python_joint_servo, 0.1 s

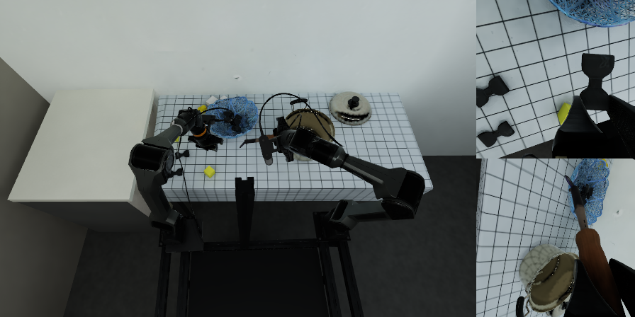R joints 55 75 -63 -28 55 -39, 247 -88 283, 57 17 -80, 77 22 60, 30. L joints -17 102 -65 -13 52 5, 319 160 107, 4 -23 -97, -25 -95 21, 33. Camera -197 43 1008, 46 1 -89, -3 -100 -2
right.servo_j([0.953, 1.306, -1.100, -0.495, 0.965, -0.683])
right.gripper.move(0.030)
left.servo_j([-0.292, 1.785, -1.140, -0.225, 0.907, 0.083])
left.gripper.move(0.033)

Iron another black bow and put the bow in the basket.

right.servo_j([0.867, 1.435, -1.229, -0.419, 0.908, -0.819])
right.gripper.move(0.000)
left.servo_j([-0.288, 1.824, -1.228, -0.267, 0.978, 0.220])
left.gripper.move(0.000)
